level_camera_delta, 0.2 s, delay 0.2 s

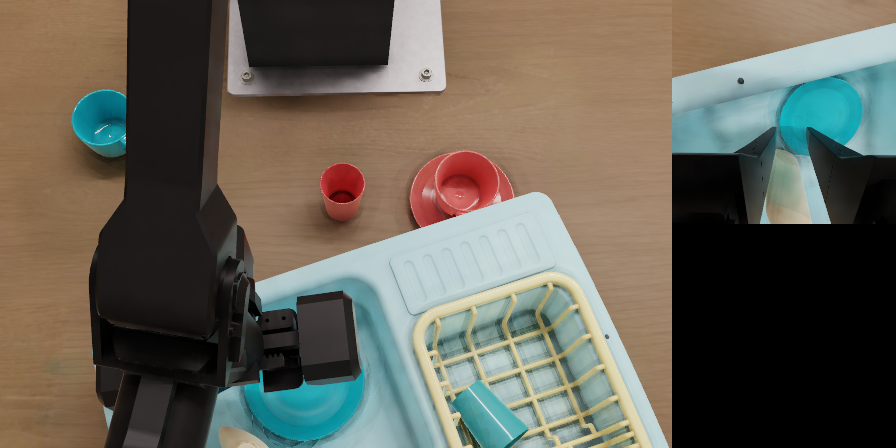R -68 698 140, 12 99 -1, 99 -12 10, 28. Camera 787, 0 93 36, 100 0 0

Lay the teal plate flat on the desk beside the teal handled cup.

R500512500499500500501
